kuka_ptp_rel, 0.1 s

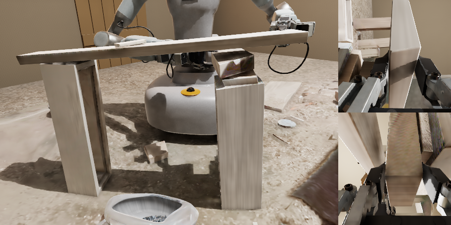R joints -43 54 -40 115 121 23 -8, 398 133 487, 69 72 4, -2 7 -100, 42. L joints 105 -54 -55 -127 -129 10 6, 432 317 557, 97 -25 1, -3 -5 100, 28. Camera 1198 171 643, -89 -23 -40, -23 97 -5

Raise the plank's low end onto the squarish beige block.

R: PTP_REL {A1 0.20, A2 0.47, A3 0.04, A4 -0.48, A5 0.05, A6 -0.03, A7 0.03}
R: GRIP(9.3)
L: GRIP(12.6)
